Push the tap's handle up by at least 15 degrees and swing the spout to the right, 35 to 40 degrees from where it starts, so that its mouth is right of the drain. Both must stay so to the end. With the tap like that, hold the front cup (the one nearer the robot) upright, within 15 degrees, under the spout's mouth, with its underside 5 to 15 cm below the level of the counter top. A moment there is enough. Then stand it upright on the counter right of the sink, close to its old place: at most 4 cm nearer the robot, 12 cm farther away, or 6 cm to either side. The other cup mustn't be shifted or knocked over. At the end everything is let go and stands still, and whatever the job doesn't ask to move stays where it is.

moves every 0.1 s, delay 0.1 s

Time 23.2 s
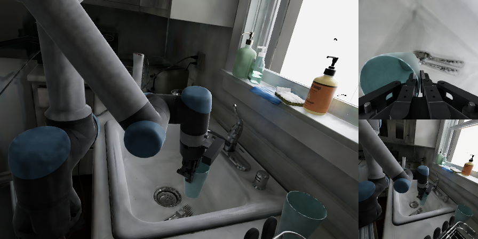C524 R523625401510598517453520414005

R476528522501489500496
R484516513501493500496
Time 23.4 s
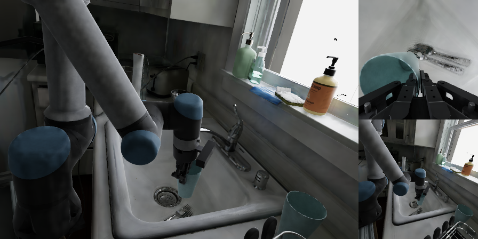C524 R519629405509598518459521411005

R490509507501496501496
R494505504
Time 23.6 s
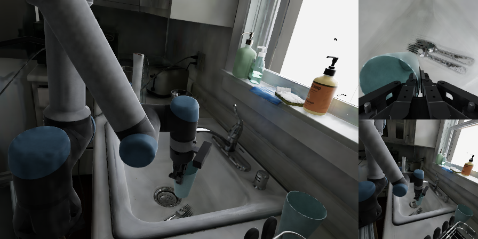C524 R518630406509598519461521410005

R496504502
R496503501
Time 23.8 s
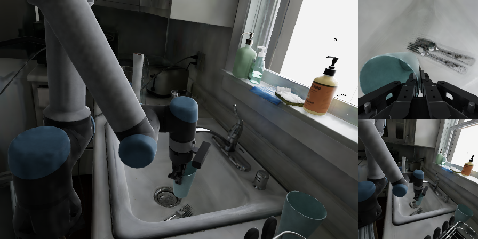C524 R518631407508598519462521410005

R497503501
R497502501
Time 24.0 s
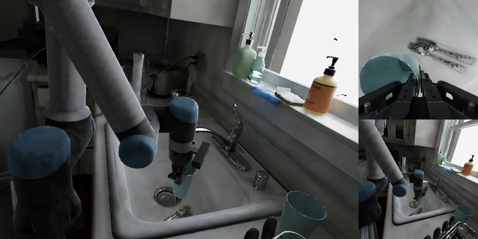C524 R517631407508598519462521410005

hold
hold
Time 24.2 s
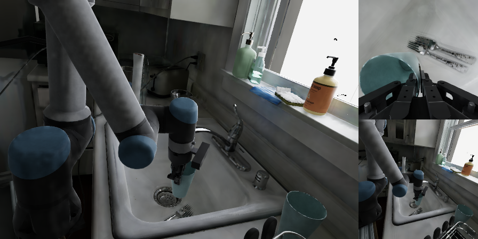C524 R517632407507598520462521410005

hold
hold
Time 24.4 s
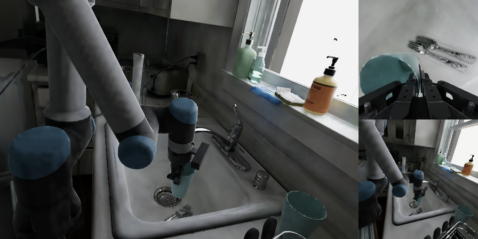C524 R517632407507598520462521410005

hold
R502491492499506500496
R502482485498511500496
R504470474498516501496
R506461465498520501496
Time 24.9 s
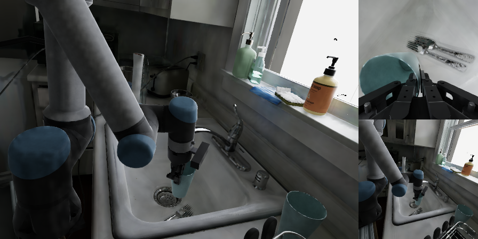C524 R517630406508598519459520411005

R509450454498522502496
R511442446498523502496
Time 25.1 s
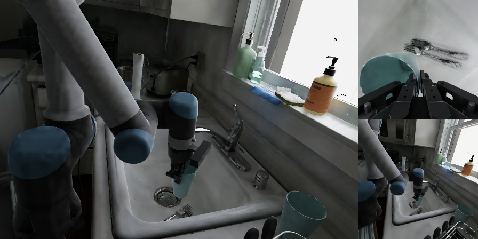C524 R517625401509598517450519415005

R513436440497523502496
R511448452498517501496
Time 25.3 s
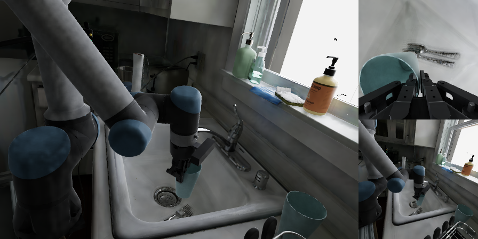C524 R519618395509598516443518420005

R511446451498517501496
R511444449498518501496
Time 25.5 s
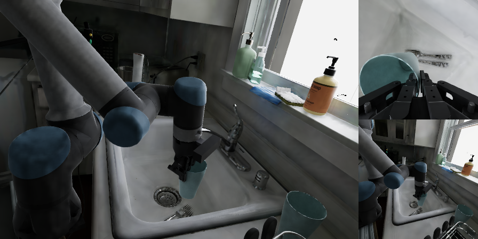C524 R520612389510599514437517424005

R513439444498520501496
R514434439497522501496
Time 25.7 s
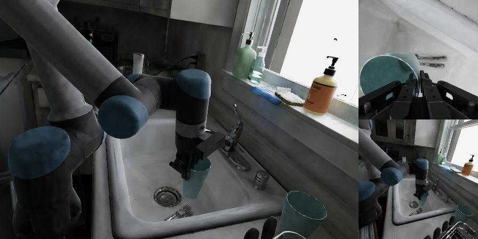C524 R521605383510599513431516429005

R511448452498517501496
R511446451498517501496
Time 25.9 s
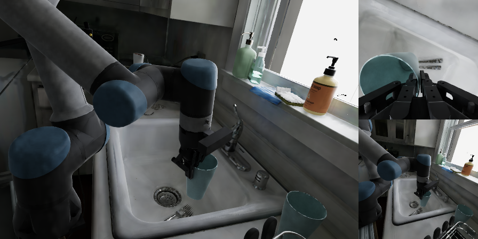C524 R523600378510599511427515434005

R512446448498518501496
R514441442498520502496
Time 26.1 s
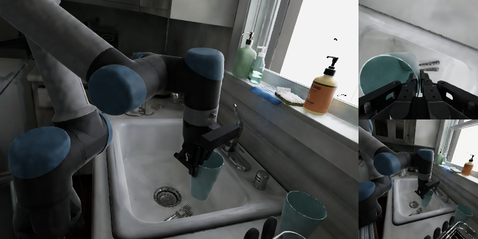C524 R524594372510599510422514439005

R514452447498520502496
R512465454498519502496
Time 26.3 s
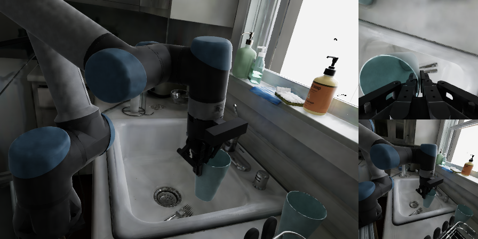C524 R526588366510599509418513445005

R510478463498517501496
R508491470498513501496
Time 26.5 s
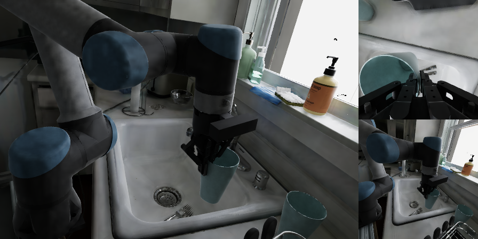C524 R527583360510599507413512452005

R508500474498509500496
R507505476499505500496
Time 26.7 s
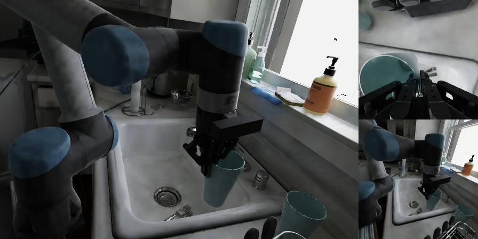C524 R528582357510599506411512457004

R507507478
R506510479
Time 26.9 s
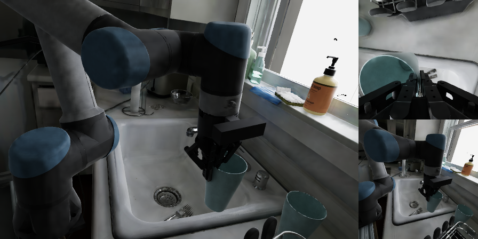C524 R529582354510599505410511459004

R506513481
R505516482
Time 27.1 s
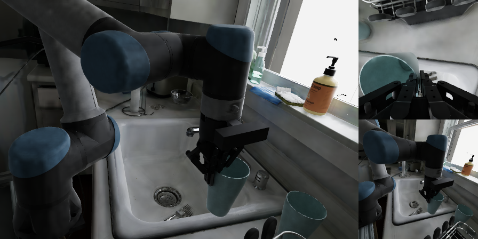C524 R530583352510599505409511459004

R505516484
R504517484
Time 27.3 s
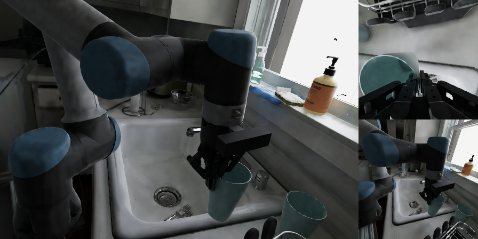C524 R531585350510599505409511459004

R504518484
R504519484
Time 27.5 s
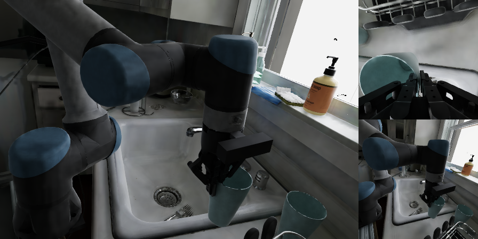C524 R531587348510599505409511459004

R504518485
R504520487
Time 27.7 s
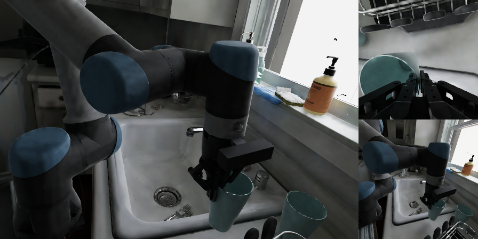C524 R532590346510599505409511459004

R503521490
R502523491
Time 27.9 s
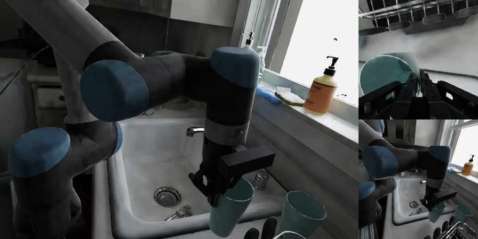C524 R532592345510599505409511459004

R502522493
R501522494
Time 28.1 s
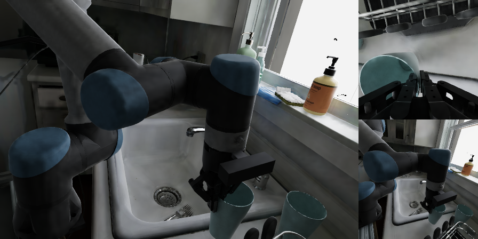C524 R533594344510599505409511459004

R500522496
R500519497
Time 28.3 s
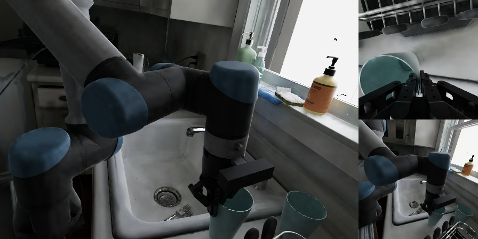C524 R533597344510599505409511459004

R500517498
R500513498
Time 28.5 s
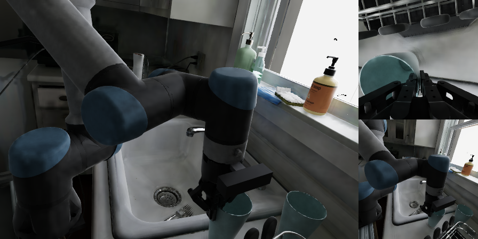C524 R533600343510599505409511459004

R499510498
R499507498
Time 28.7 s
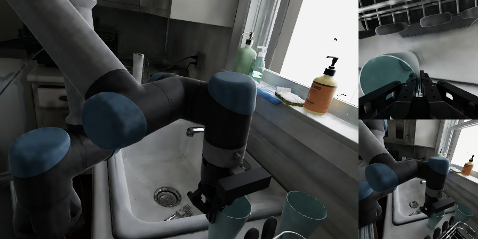C524 R533601343510599505409511459004

R499505498
R499503499500500500538
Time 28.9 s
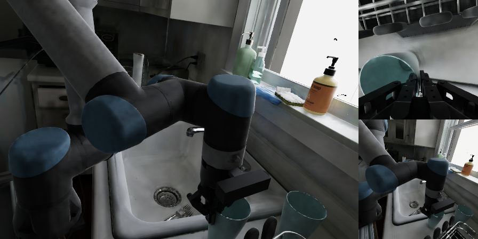C524 R533602343510599505409511459004

R500502499500500500538
R500500499500500500538
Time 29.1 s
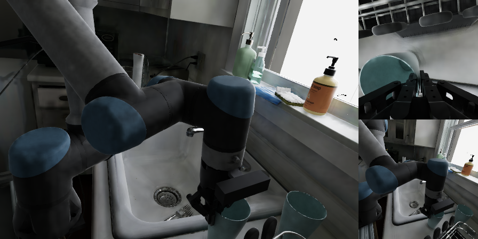C524 R533602343510599505409511459004

R500500499500501500538
R499492498500501500526
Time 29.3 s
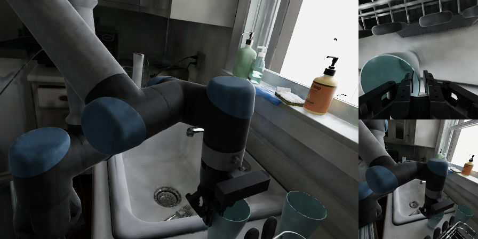C524 R533602343510599505409511459032

R498485498500501500510
R496468497
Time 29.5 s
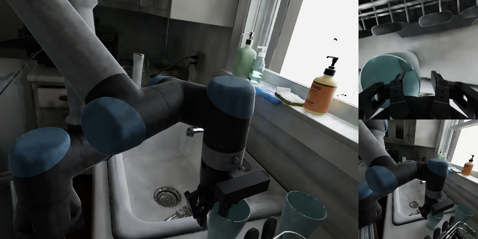C524 R533602343510599505409511459042

R496452497
R495442497
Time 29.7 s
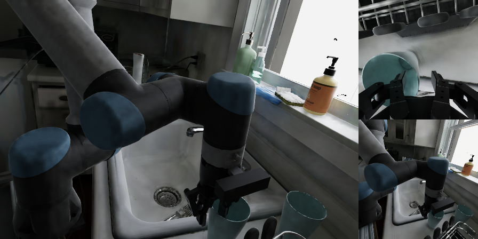C524 R532599343510599505409511460043

R495437497
R495442497
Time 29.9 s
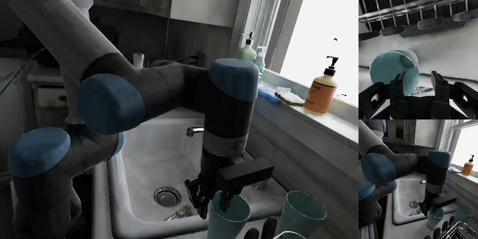C524 R532593343510599505409511460043

R496449497
R497463498
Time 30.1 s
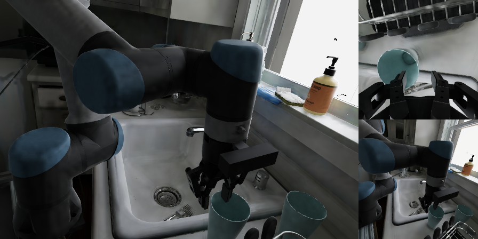C524 R531586343510599505409511460043

R498476498
R499485499
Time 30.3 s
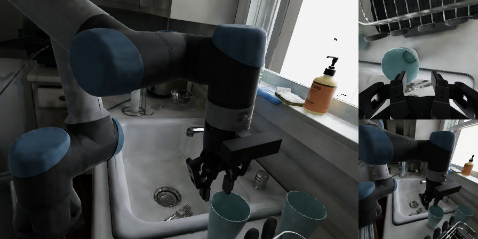C524 R530581342510599505409511460043

R500491499
R501494499
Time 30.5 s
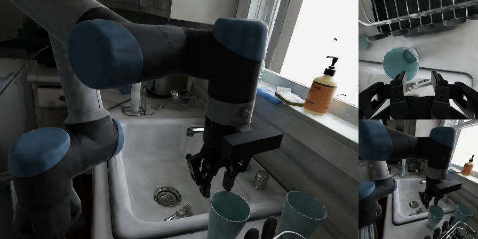C524 R530580342510599505409511460043

R501495499
R501496499
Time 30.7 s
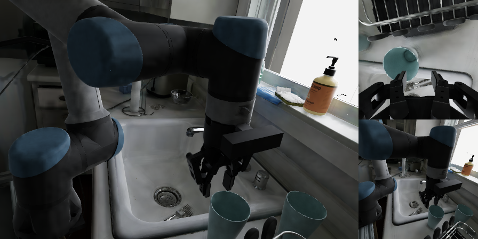C524 R530579342510599505409511460043

R501497499
hold
